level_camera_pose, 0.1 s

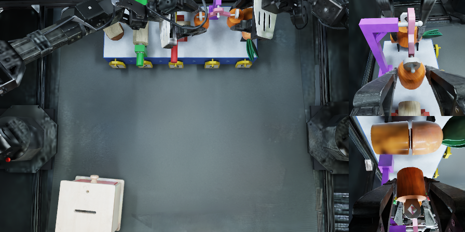R 111 714 306, -49 87 5, -6 3 -100, 38. L 29 713 303, 91 42 3, 2 2 -100, 38. Camera 868, -6 99 8, 100 6 0
R528678326451587505494503400038 L507678326591542503502502400038

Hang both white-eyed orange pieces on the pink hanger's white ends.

R527679326452587506494504400027 L507678325591542503502502400026
